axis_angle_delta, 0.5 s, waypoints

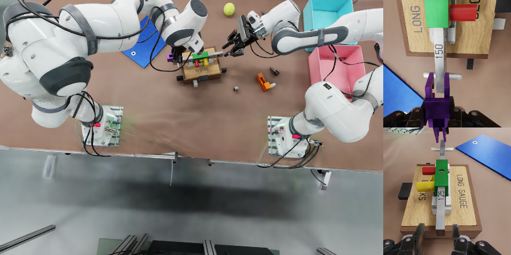R 380 -138 139, -15 69 -70, 97 23 1, 41. L 307 132 164, 5 33 -94, -96 -24 -13, 27. Camera -246 9 1035, 22 1 -98, 6 -100 0

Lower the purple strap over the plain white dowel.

right position: 0.0 0.0 0.0; rotation: -0.76 -0.64 -0.12 0.3; gripper: 4.0
left position: 0.0 0.2 -1.4; rotation: 0.94 -0.30 0.17 0.7; gripper: 0.0
